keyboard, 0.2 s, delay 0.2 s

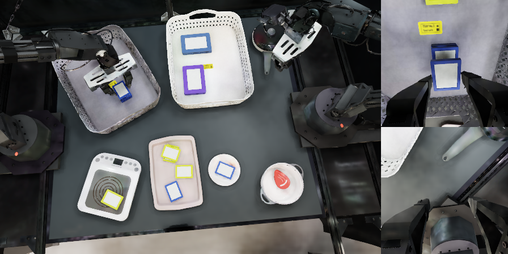R 271 691 396, 0 100 -1, 72 0 69, 52. L -234 778 353, -2 100 -1, 85 2 53, 40. Camera 833, -1 96 28, 100 1 0

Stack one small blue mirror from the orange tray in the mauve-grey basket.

L> f2 s1 x6
